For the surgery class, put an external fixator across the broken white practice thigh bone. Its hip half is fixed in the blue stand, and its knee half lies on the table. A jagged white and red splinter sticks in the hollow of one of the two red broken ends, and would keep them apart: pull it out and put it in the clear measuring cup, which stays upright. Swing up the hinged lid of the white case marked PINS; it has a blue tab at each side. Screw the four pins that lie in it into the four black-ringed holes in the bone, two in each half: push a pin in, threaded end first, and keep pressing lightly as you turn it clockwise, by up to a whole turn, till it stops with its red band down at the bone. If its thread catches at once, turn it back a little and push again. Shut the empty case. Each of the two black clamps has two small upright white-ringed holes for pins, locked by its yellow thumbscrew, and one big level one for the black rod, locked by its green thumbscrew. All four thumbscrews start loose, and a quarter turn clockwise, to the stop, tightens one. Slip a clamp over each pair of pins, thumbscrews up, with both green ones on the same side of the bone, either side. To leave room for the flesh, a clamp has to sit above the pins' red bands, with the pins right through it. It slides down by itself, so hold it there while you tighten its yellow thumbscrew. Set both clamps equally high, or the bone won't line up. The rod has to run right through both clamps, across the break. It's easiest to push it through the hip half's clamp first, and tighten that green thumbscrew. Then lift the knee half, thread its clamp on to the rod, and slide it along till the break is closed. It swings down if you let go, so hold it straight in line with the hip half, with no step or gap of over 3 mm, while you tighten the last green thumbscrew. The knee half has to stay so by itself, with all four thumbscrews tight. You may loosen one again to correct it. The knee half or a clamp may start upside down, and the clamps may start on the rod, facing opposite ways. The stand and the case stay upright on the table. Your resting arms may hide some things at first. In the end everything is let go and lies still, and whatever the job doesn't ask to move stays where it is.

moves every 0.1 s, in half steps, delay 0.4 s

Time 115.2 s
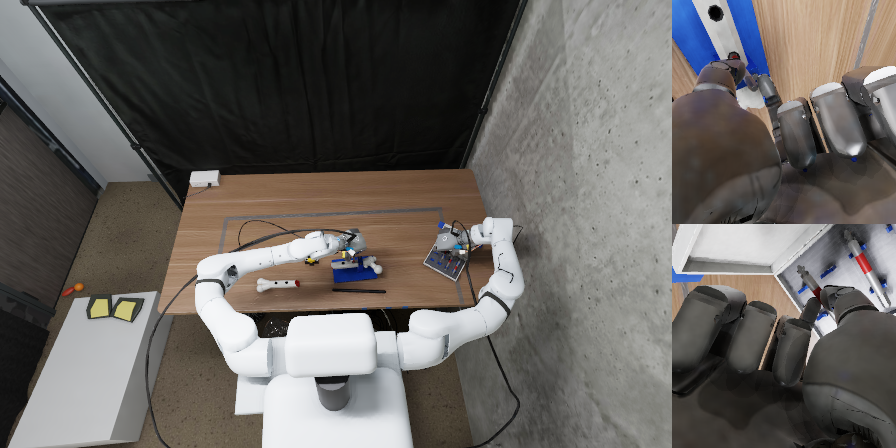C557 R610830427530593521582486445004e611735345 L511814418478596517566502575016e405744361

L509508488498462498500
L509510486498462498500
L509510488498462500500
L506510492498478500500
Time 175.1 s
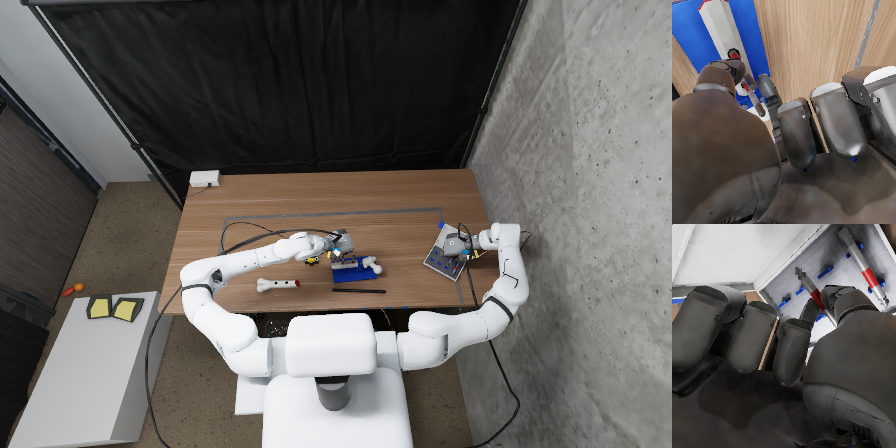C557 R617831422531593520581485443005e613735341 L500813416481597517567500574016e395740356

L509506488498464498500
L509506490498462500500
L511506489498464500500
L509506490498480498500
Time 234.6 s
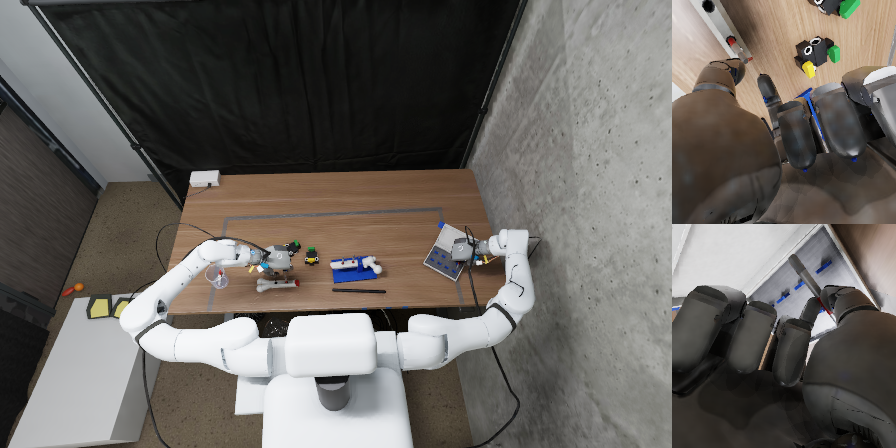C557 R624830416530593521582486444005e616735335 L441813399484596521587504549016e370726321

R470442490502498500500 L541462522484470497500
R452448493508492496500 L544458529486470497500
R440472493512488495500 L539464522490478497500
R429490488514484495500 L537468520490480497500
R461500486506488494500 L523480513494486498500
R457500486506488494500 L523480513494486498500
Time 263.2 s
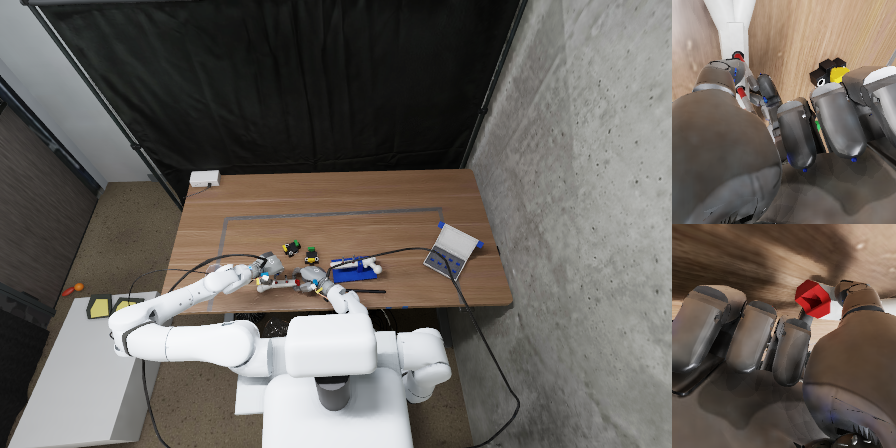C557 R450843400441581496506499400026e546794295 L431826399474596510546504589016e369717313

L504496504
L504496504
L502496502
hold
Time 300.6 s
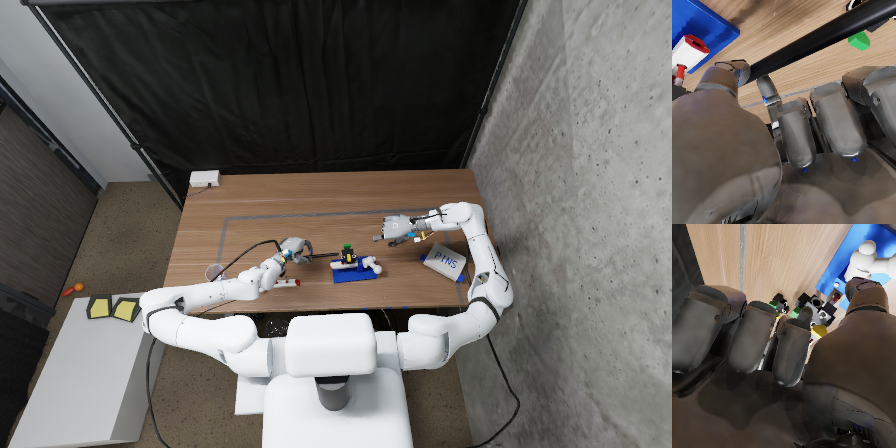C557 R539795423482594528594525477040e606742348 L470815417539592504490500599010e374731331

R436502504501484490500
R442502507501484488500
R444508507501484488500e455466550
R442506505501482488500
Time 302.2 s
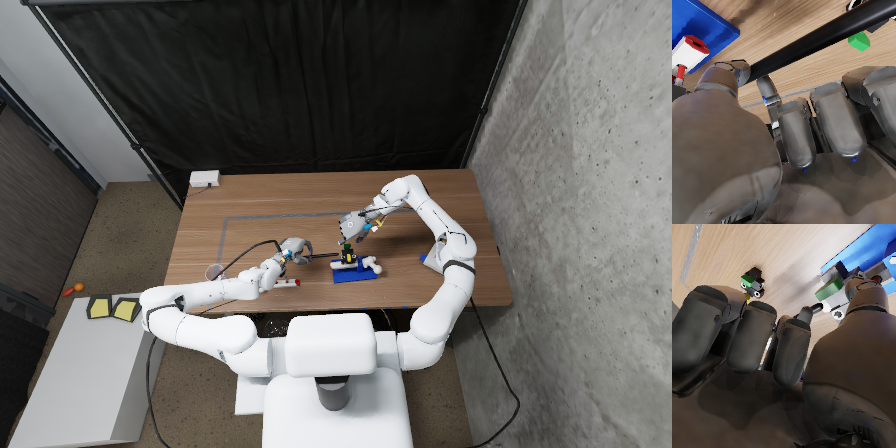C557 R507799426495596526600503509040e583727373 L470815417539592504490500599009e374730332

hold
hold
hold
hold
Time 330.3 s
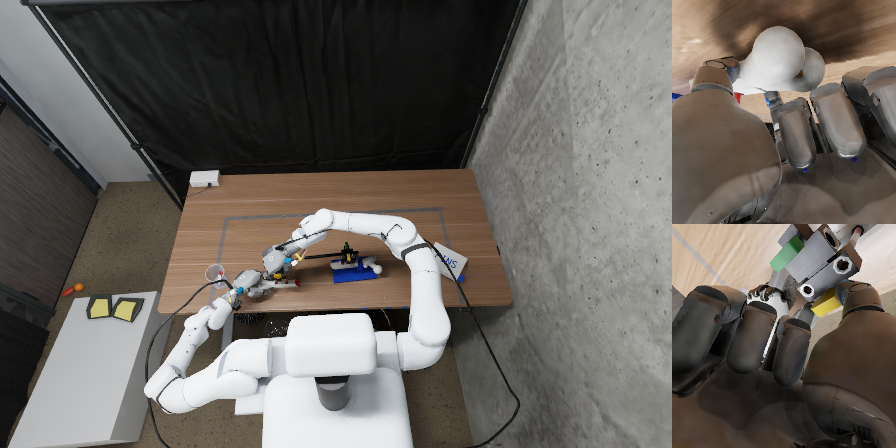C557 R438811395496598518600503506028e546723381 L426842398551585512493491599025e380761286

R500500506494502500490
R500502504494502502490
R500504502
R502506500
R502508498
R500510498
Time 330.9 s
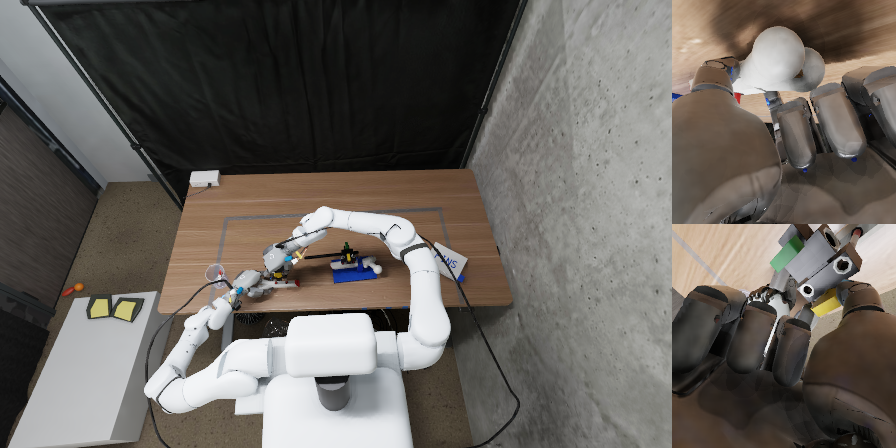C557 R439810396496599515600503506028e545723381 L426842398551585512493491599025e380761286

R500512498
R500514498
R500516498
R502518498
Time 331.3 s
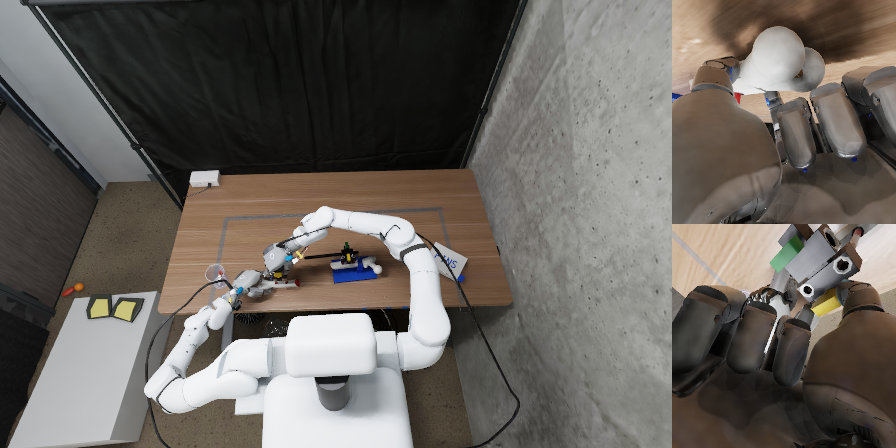C557 R439811396495599515600504505028e545724381 L426842398551585512493491599025e380761286

R502520498
R502522498
R500518498
R500518498
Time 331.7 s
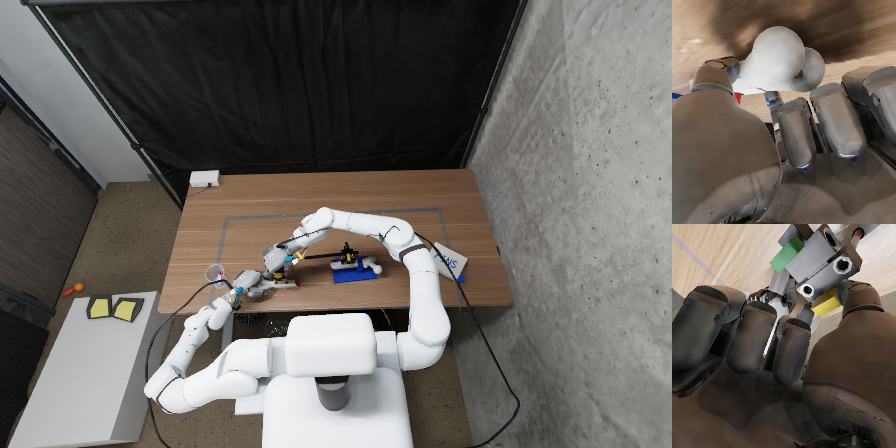C557 R438813396495599515600504505028e544725381 L426842398551585512493491599025e380761286

R500520498
R500518498
R500518498
R500518498
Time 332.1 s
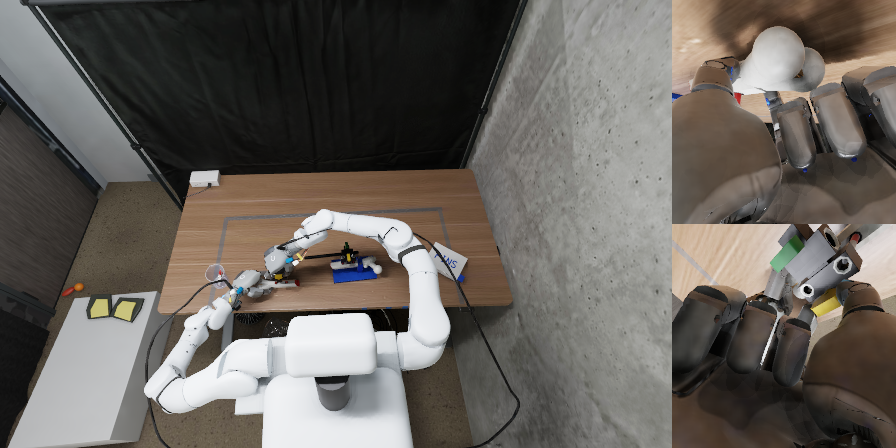C557 R438816396495599515600504506028e543726380 L426842398551585512493491599025e380761286

R502518498
R502512498
R500506498
R500504498
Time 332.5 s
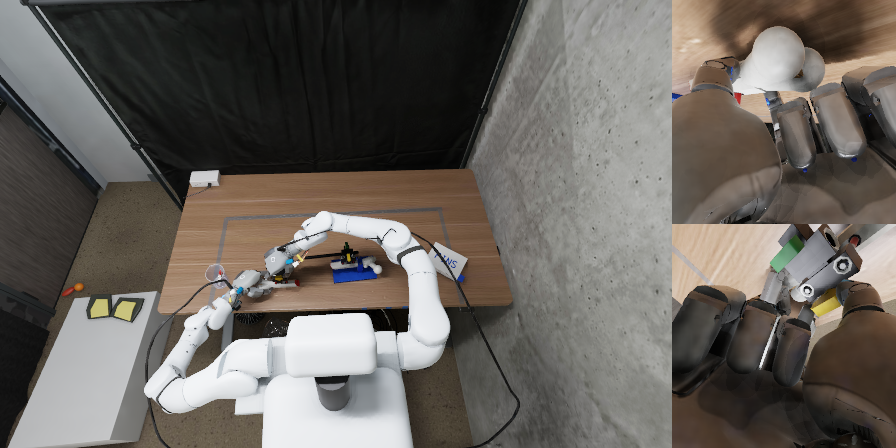C557 R438818396495599515600504506028e543728380 L426842398551585512493491599025e380761286

R500504498
R500504498
hold
hold
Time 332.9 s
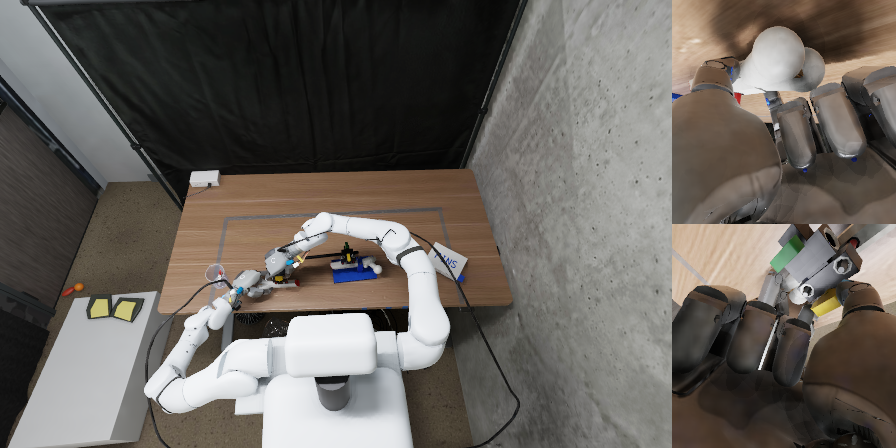C557 R438819396495599515600504505028e542728380 L426842398551585512493491599025e380761286

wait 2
R502500500498516500490
R502500498498532500490
R504500496498540500490
R502498494500540500490
R502496494500540500490
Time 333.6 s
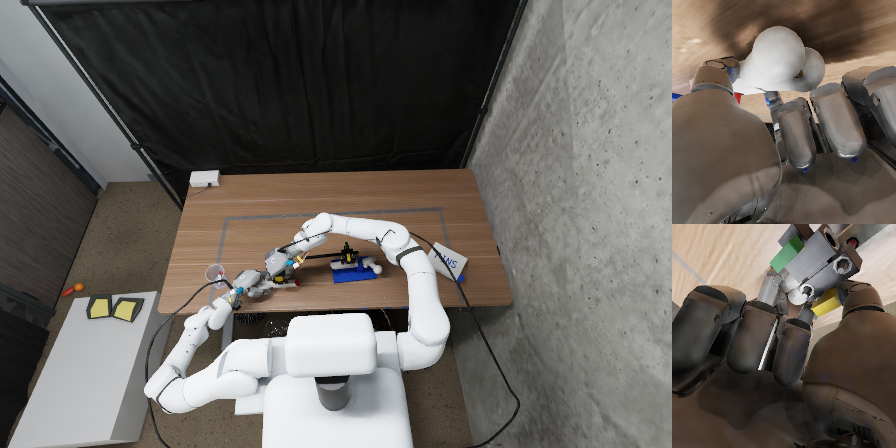C557 R438820396496599514600503501028e545729380 L426842398551585512493491599025e380761286

R502496494498540500490
R502496494498538502490
R502496494498538502490
R502496494498540500490
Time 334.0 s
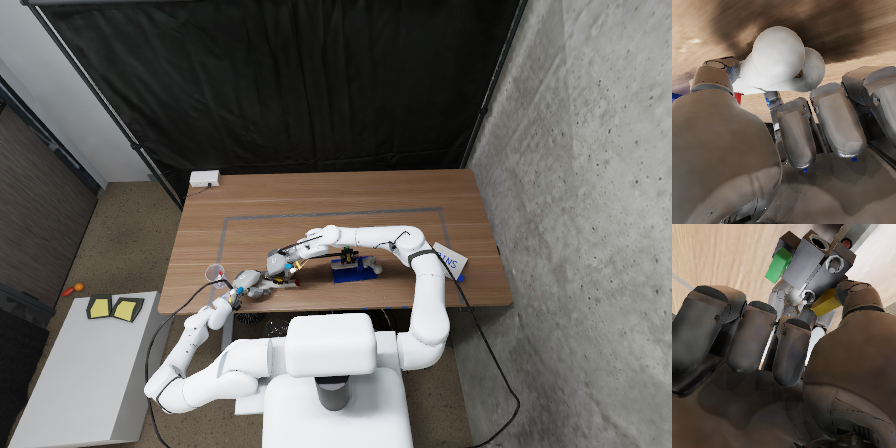C557 R439821396502599514595502469028e555733379 L426842398551585512493490599025e380761286

R500496494498540500490
R500496494498540500490
R500496494498540500490e485542487
R498496494498540502490e475540487
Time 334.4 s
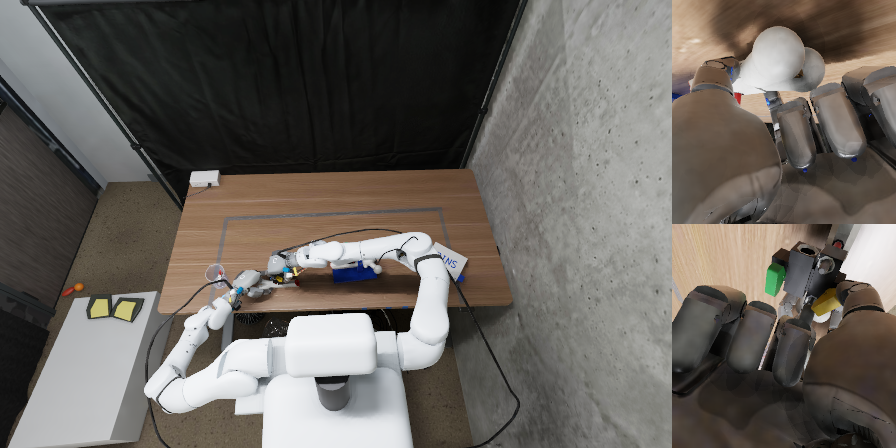C557 R439820396505599512584502446028e559738378 L426842398551585512493490599025e380761286

R498498494498542502490
R498498494500532500490
R496498496500522500490
R498498496496524508490
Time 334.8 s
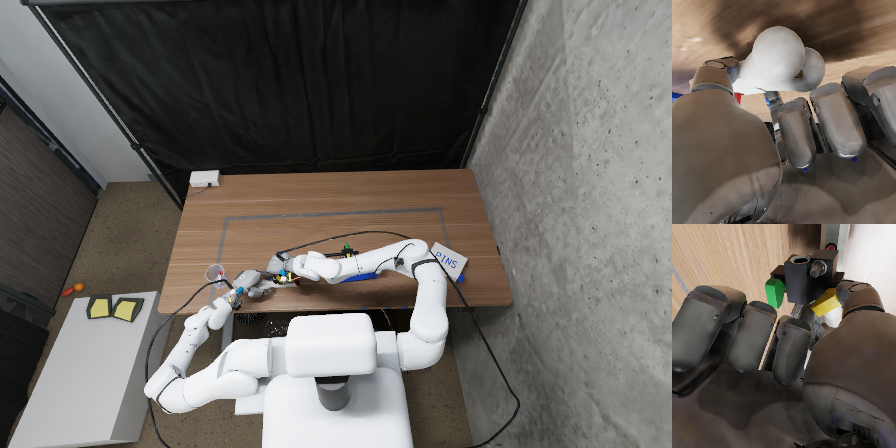C557 R440820396509599509566501425028e556744376 L427841398551585512493490599025e380762286

R498498496491532514490
R498498496491536518490
R498498496491536518490
R496498494493536518490
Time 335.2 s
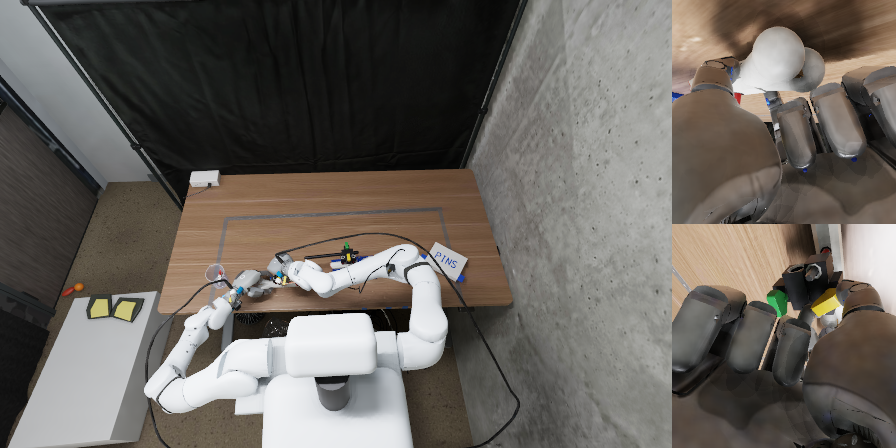C557 R440820395509599506549501413028e551750373 L426841398551585512493490599025e380762286

R496498496493536518490
R496498496495536518490e477580439
R496498496495538518490e477608405
R496504492493528516490 L498504498
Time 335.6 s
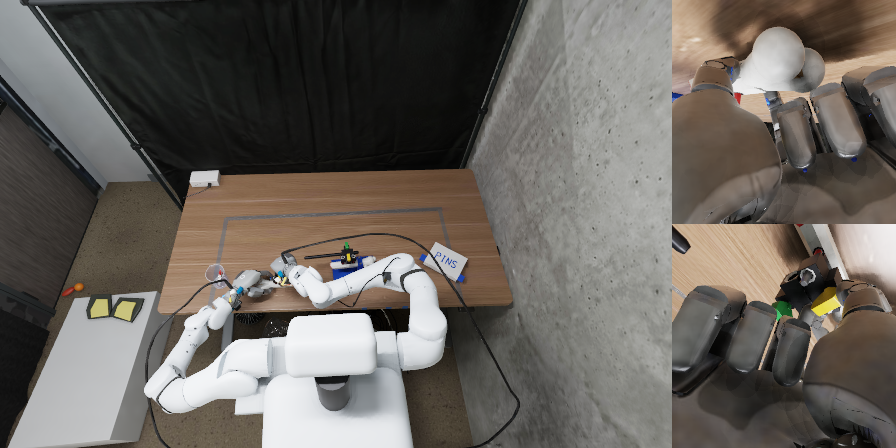C557 R440820395499600500525500403028e547759368 L427841398551585512493490599025e380762286

R498508492493516510490 L500506496
R498500496498504504490
R498498498e499510490
Re498508492
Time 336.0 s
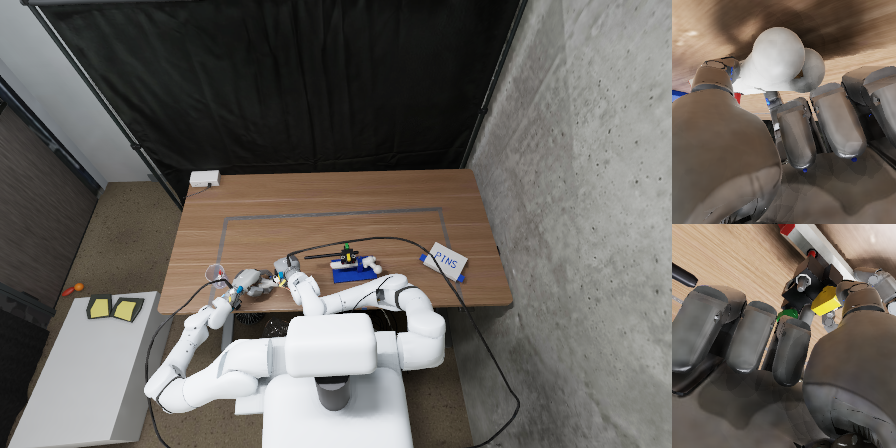C557 R440820395488599500503500400028e544770358 L426841398551585512493490599025e380761286

hold
hold
hold
hold
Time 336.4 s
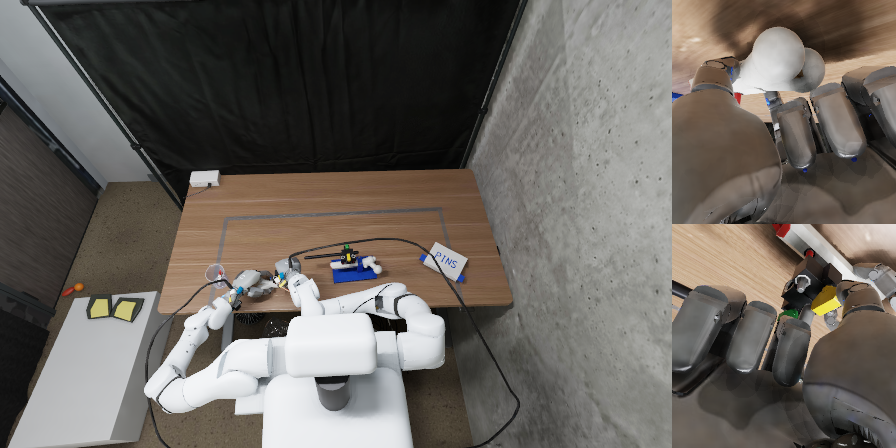C557 R440821395487599499501499400028e543774354 L426841398551585512493490599025e380761286

hold
hold
R498498500500486494490
R498498500503470486490
R500496502505464484490
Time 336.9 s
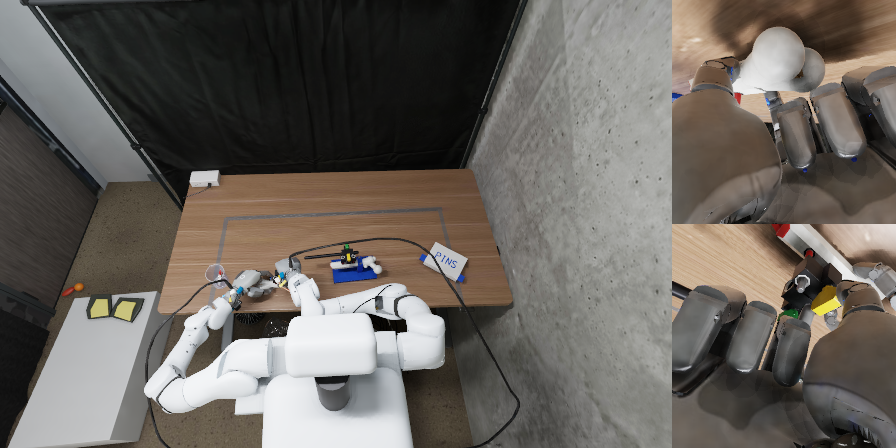C557 R440821395487599499501499400028e544774354 L427841398551585512493491599025e380761286

R502498504505464482490e531488516
R502498504505464482490e527486516
R502500504505464484490
R502500504509464484490
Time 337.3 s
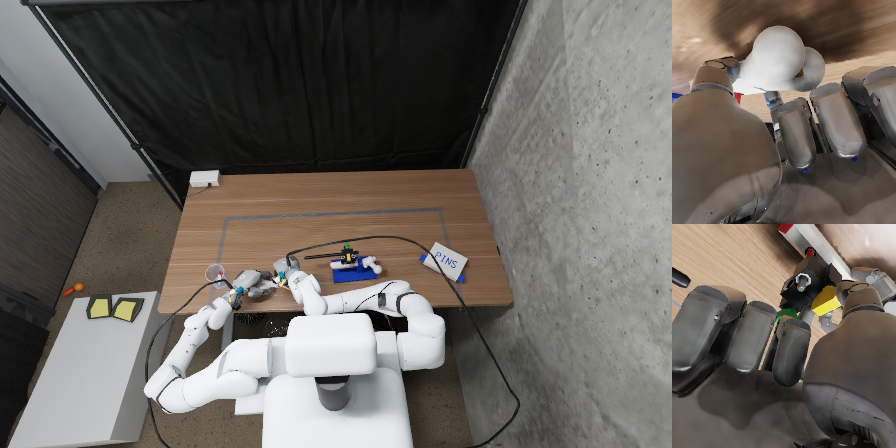C557 R439820395494600499517500401028e547772357 L426841398551585512493491599025e380761286

R504500506511464485490
R504500506507476488490
R504500506504488494490
R504502506502480498490
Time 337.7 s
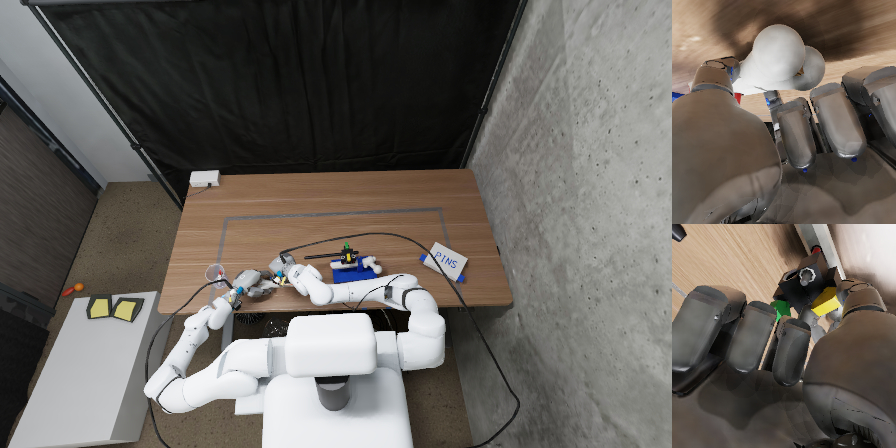C557 R439820395505600503541501409028e552768361 L426841398551585512493490599025e380761286

R504504506502466500490
R506502508502460500490
R504500508502460500490
R504500508502462500490
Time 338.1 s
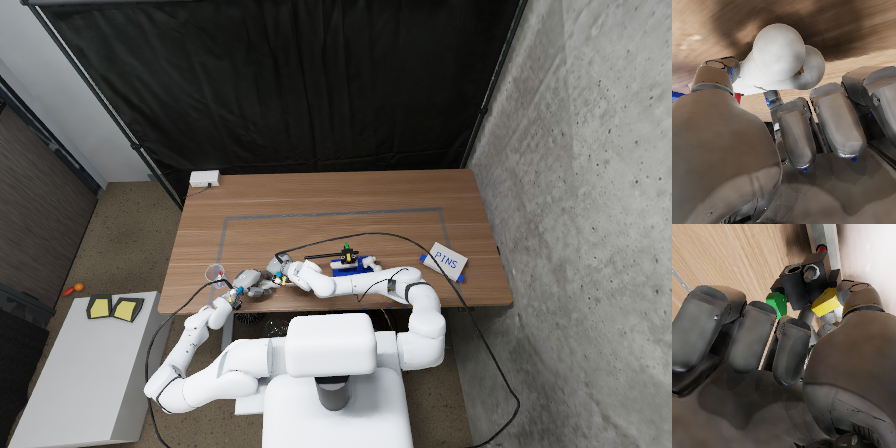C557 R439820395509599507556501417028e555764365 L427841398551585512493490599025e380761286

R504498508502462500490
R504498508502460500490
R504496508502460500490
R501496510502462500490
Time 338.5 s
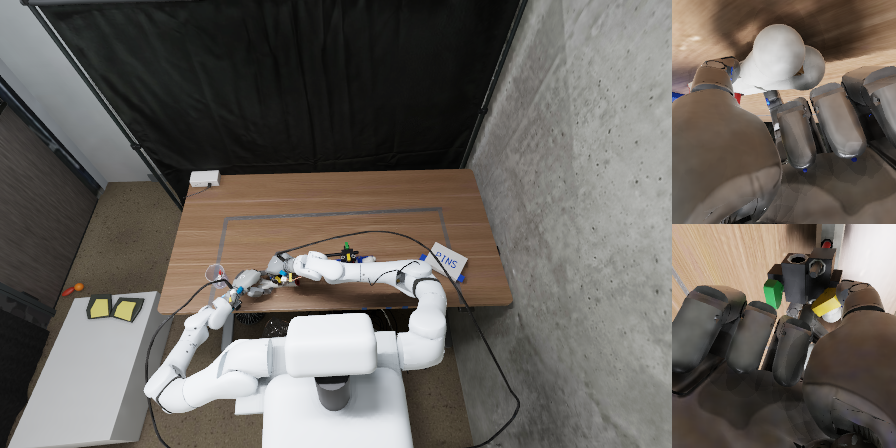C557 R439820395505599510577503436028e561758368 L427841398551585512493490599025e380761286

R501500510502462500490
R502502508502478500490
R502502508
R504504506
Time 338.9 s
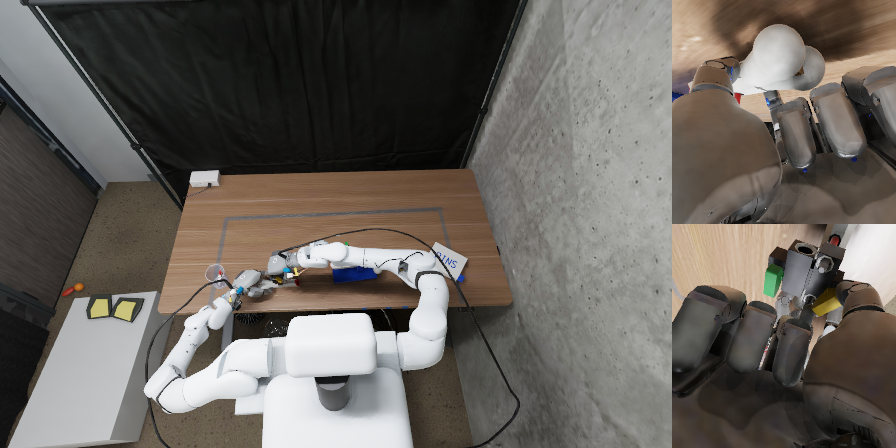C557 R439819395501599513592504461028e562751372 L427841398551585512493490599025e380761286

R504504504
R504504504
R504504504
R502504504
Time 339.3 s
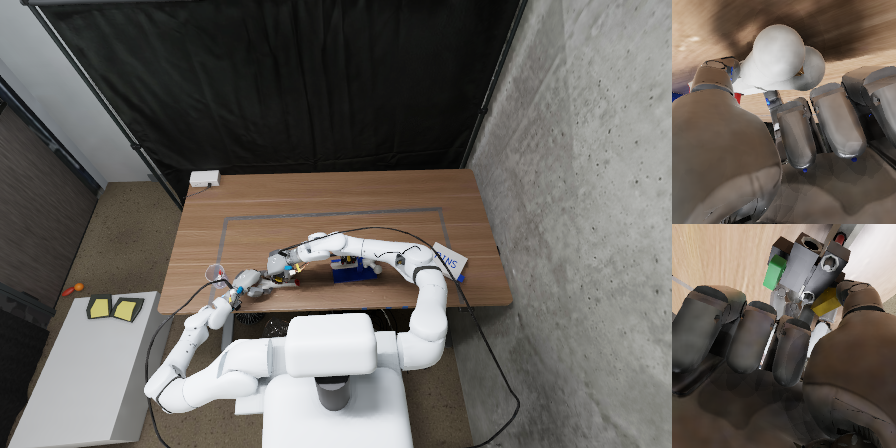C557 R439819395500599513595504470028e559748374 L426841398551585512493490599025e380761286

R502502504
R502500504
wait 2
R500500500498518500490
R502500500498534502490
R502500496498540502490
R502500496498540502490
R502500498500542502490
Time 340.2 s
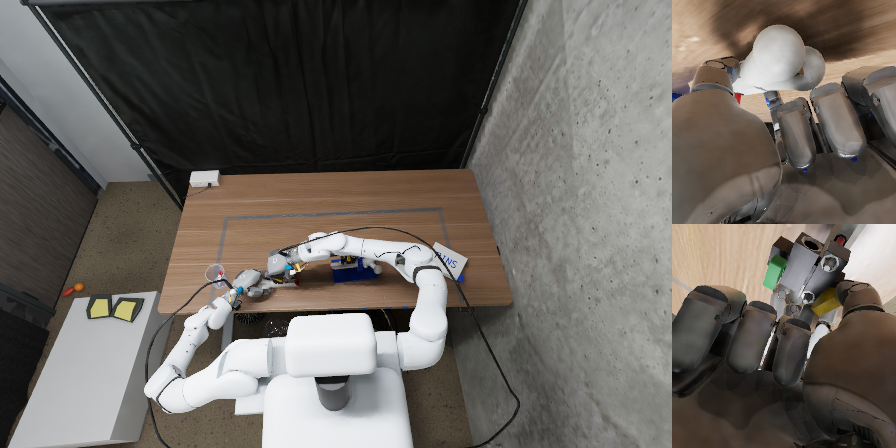C557 R439819396501599513594504466028e560749373 L426841398551585512493490599025e380761286

R502500498500542504490
R500500496498542504490
R500500496498540504490
R498498496498540502490
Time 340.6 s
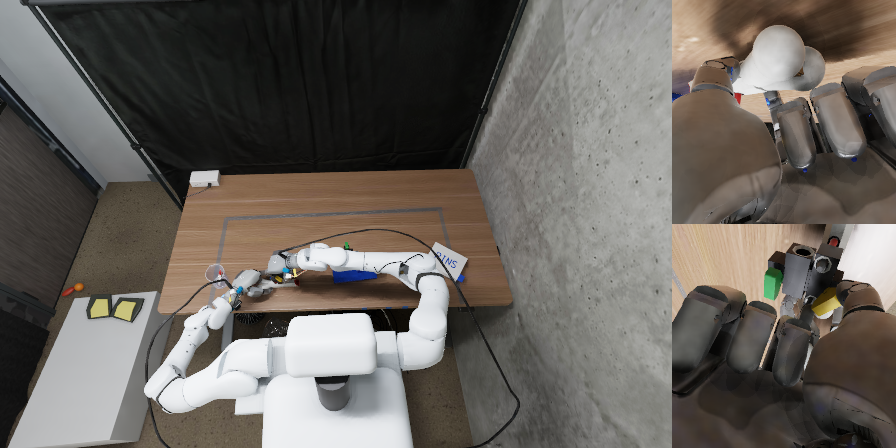C557 R439819395503599512580504441028e562756369 L426841398551585512493490599025e380761286

R498498498498540502490
R498500498495540510490
R498500498493538516490
R498500498493536518490
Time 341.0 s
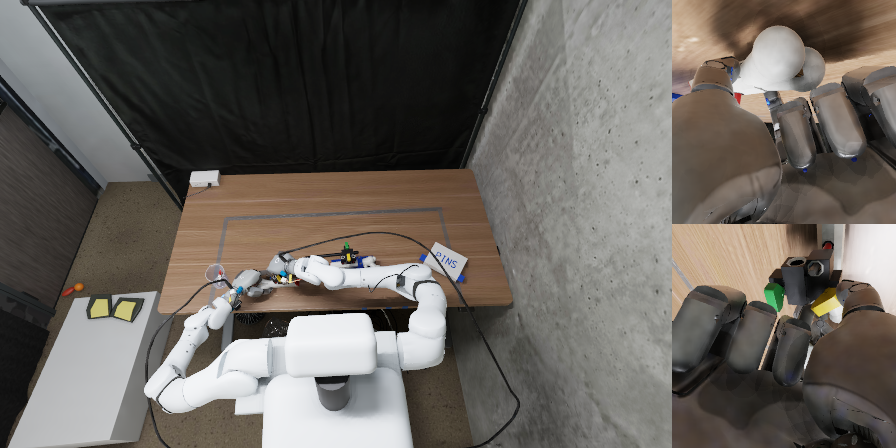C557 R440819395505599510560505420028e559764364 L426841398551585512493490599025e380761286

R496500498493536520490
R496500498493536520490
R496500500495536520490
R498500500497536520490e467550436
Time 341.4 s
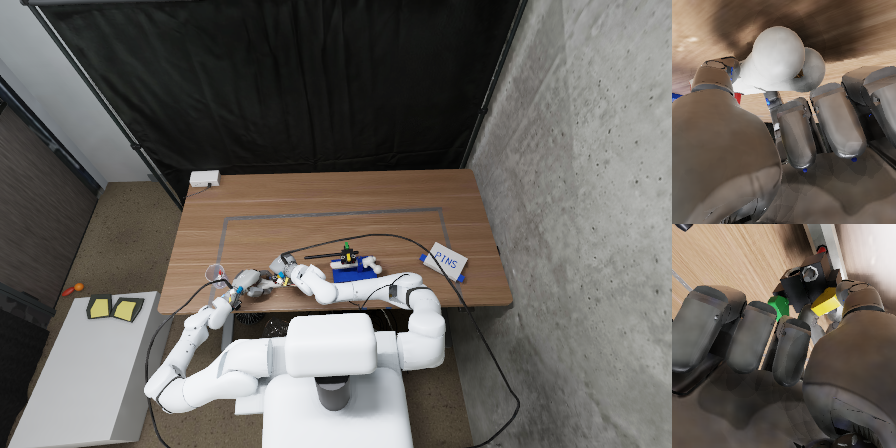C557 R440820395500600505536505407028e554770359 L426841399551585512492490599025e380761286

R498500498497536520490e464552424
R498502498495528516490
R498502498497518512490
R500500500500510506490e490518469
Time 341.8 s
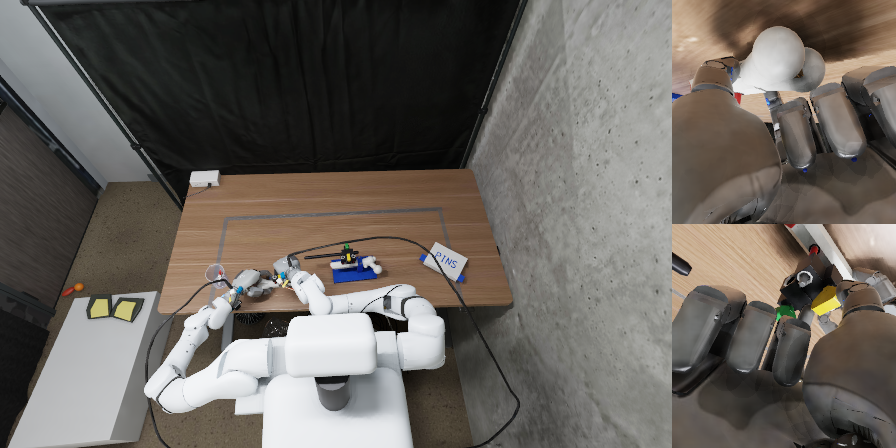C557 R440820395488599504512505401028e549777351 L426841399551585512492490599025e380761286

Re493512478
hold
hold
hold
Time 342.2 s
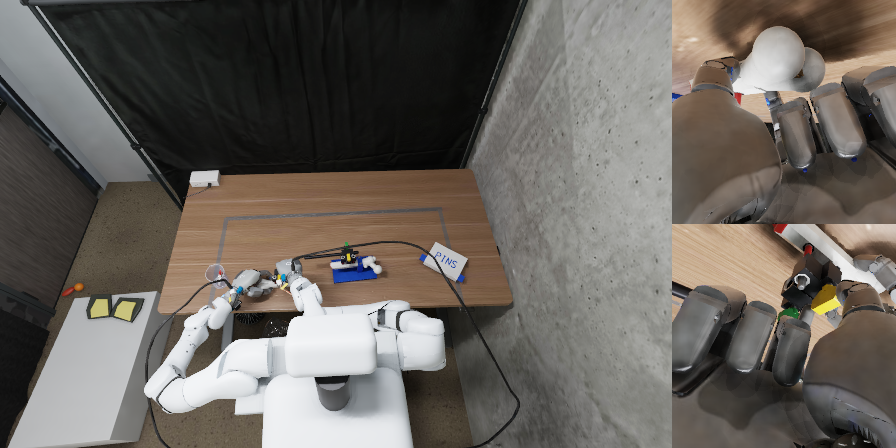C557 R439820395480598505498504400028e545783342 L426841398551585512493490599025e380761286

hold
R500500500500500500514
R500500498500500500510
R500500498500500500510
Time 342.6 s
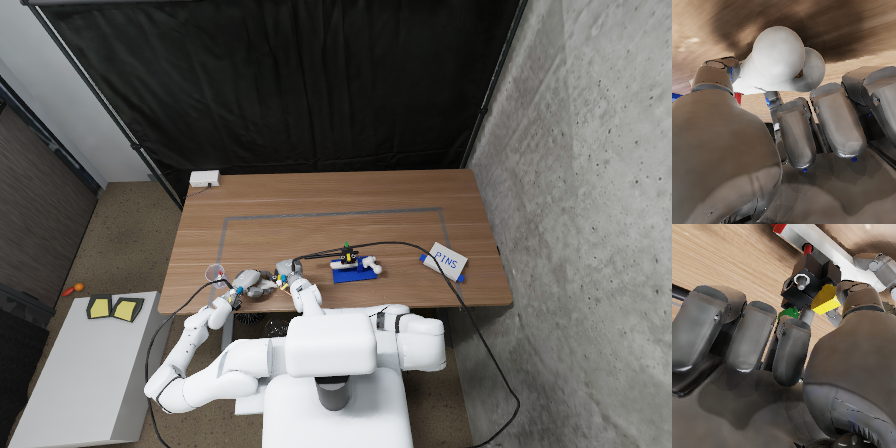C557 R439820395480598504497504400028e544784340 L426841398551585512493490599025e380761286

Re497510482
R506474496e501508486
R512450495
R518440503506492500500
R523448511512484497500e540500506
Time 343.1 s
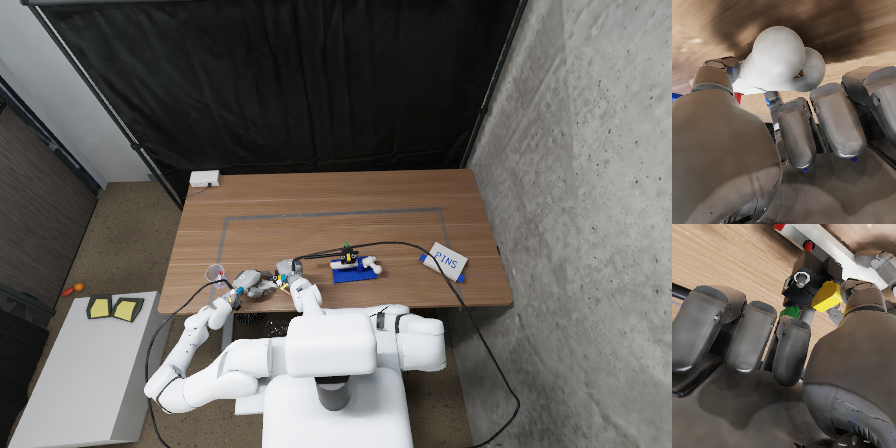C557 R440819395480598505497504400033e545784340 L427842398551585512493491599025e380761286

R533462514516476493500e562500505
R535472514518474493500
R541476516523472491500
R541472520525470491500
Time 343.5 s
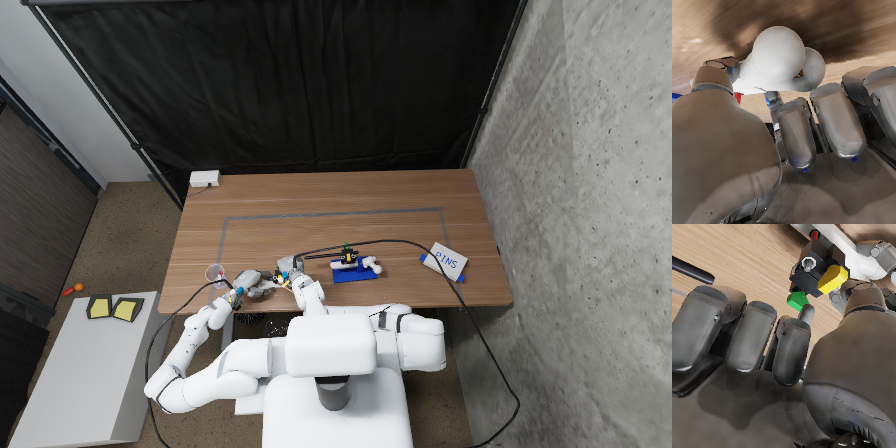C557 R443810395481598507502508400033e549784341 L427842398551585512493491599025e380761286

R541472520525468491505
R543472522527468489505
R543472520527468489500
R543474520527468491500
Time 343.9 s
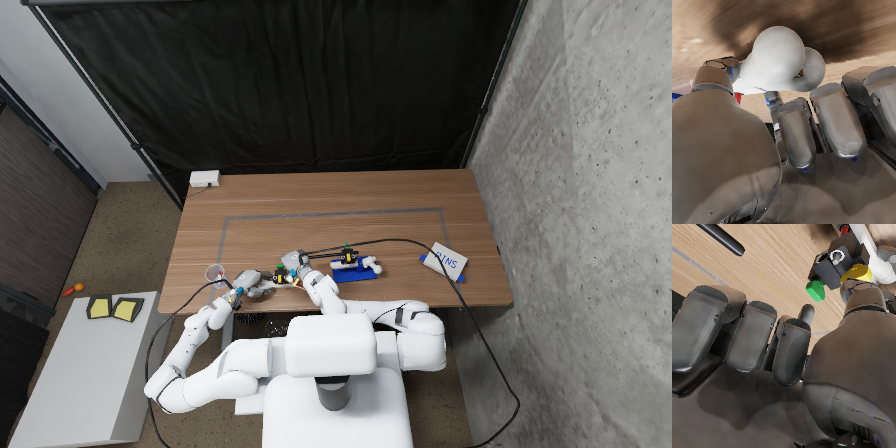C557 R450806398484597518526521406034e566780344 L427842398551585512493491599025e380761286

R541474522525468491500 L498486504
R541476522525468489500 L498470506500498498490
R539474526523468489500 L505460512502496496490
R538476528521468489500 L511462515
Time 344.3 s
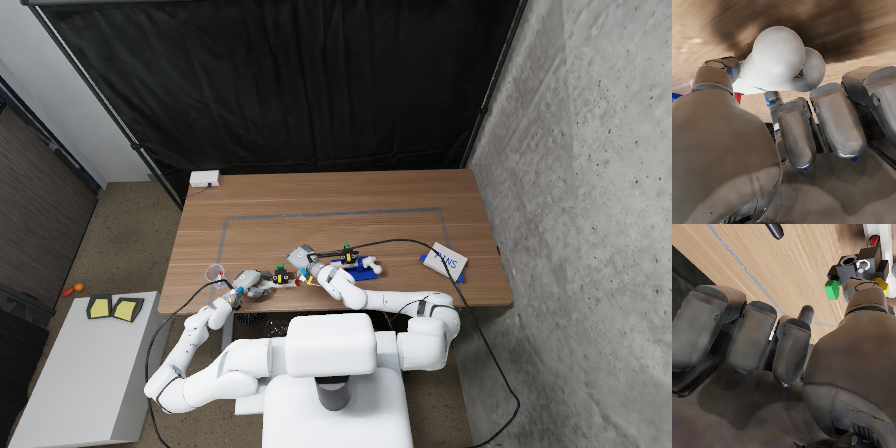C557 R456802401484594529545533417037e581772347 L426842398551585512493491599025e380761286

R536478534519466489505 L523468519500496498490
R534484536515466489505 L529470528500496498490
R532486540513466489500 L538470530502496496490
R530486540513466489500 L540472530
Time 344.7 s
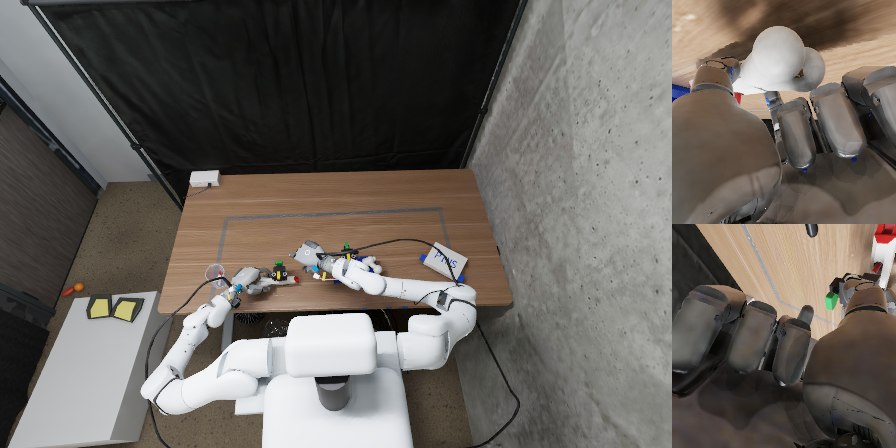C557 R463798404481591538567540438038e594759350 L427836401552585513490491599025e379760285

R528488542509468486500 L543480520
R524490541507466486500 L543486514502500496490
R518492543505464486500 L544492508
R518496541503464486500 L544494506
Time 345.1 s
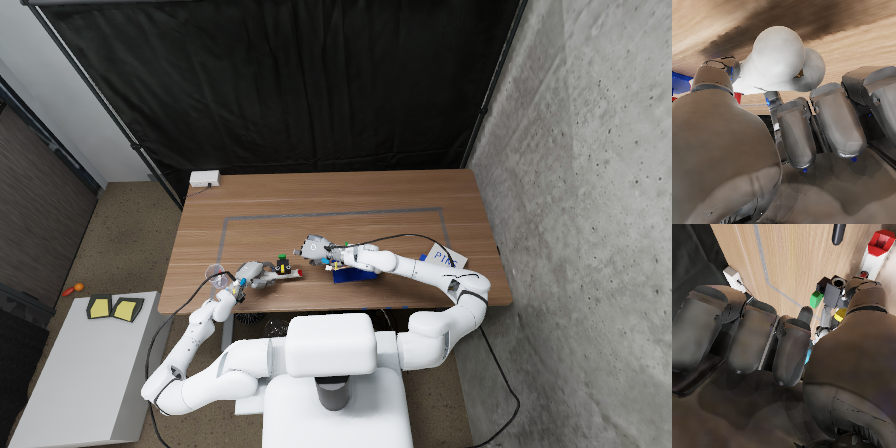C557 R467796408477589539581539457040e598749354 L432832405552584515487491599025e380760285

R516496543501464486500 L530494504
R516498543499464486500 L516494503
R510498531499480490500 L506496500
R508498529501482490500 L504496500
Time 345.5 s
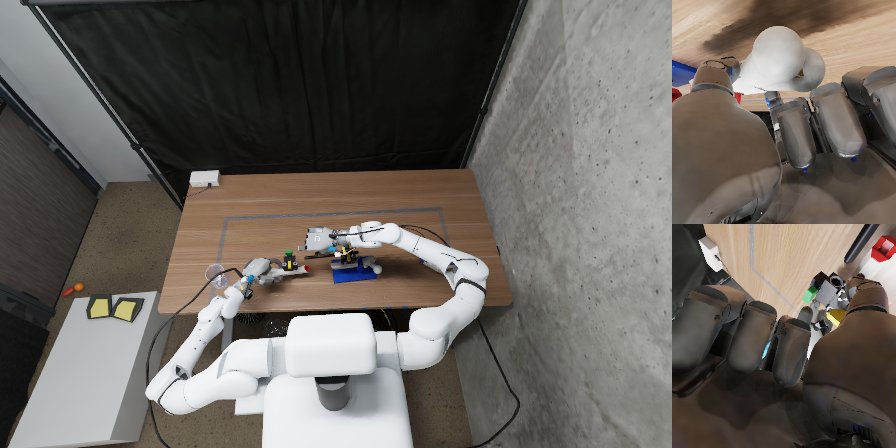C557 R471795415475590535592533480040e593741363 L439831407552584515486491599025e381763286

R509504519499476490500 L504496500
R509502523499478490500 L504498500
R507500516498488492500
R505502510498490494500
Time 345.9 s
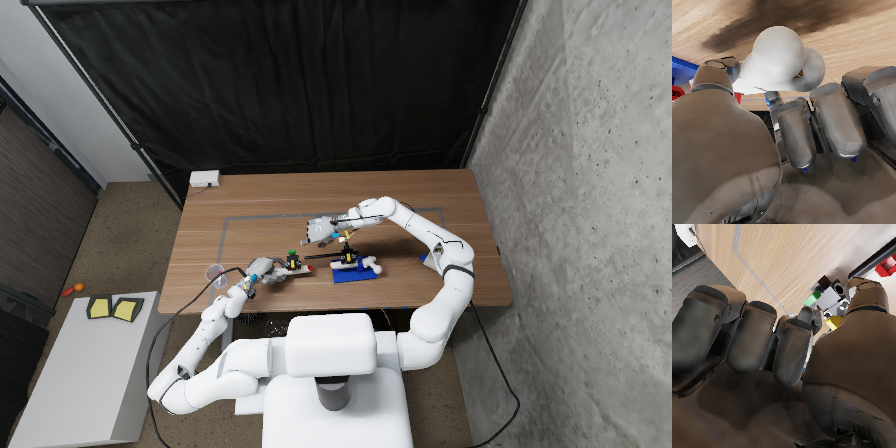C557 R473794421475592530596527498040e582734372 L441830408553584515487490599025e382764286

R507504510498486494500
R507504512498484492500
R507502514498484492500
R507502512498486492500
